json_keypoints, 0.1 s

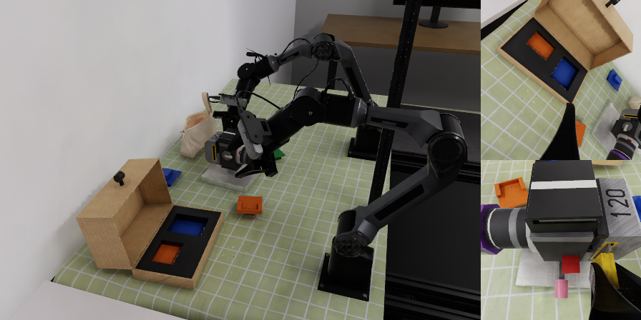R 419 -70 99, 5 72 -69, 99 -10 -3, 12. L 262 302 259, 73 5 -68, 54 -65 53, 59. Camera 0 1059 745, 27 -81 -52, -95 -32 0
{"right": {"points": [412.5, -156.9, 182.2, 403.1, -68.6, 99.9, 434.6, -71.9, 98.9]}, "left": {"points": [174.1, 296.1, 340.8, 283.3, 276.6, 280.2, 240.1, 328.3, 238.0]}}

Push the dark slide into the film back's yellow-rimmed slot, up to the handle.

{"right": {"points": [413.5, -148.8, 182.6, 410.2, -60.7, 100.5, 430.1, -62.8, 99.9]}, "left": {"points": [174.1, 296.1, 340.8, 283.4, 276.4, 280.4, 240.0, 328.4, 237.9]}}
